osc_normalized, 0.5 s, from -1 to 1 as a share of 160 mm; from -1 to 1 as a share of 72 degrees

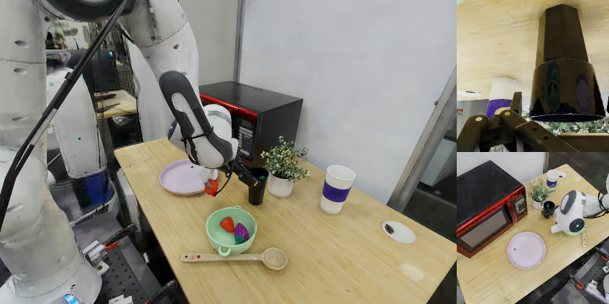R 582 -53 113, 69 -32 -65, 42 91 0, 87. Camera 58 -475 598, 59 63 -50, 74 -68 1

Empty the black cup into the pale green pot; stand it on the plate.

[0.001, -0.005, -0.003, 0.002, 0.003, 0.002, -0.08]
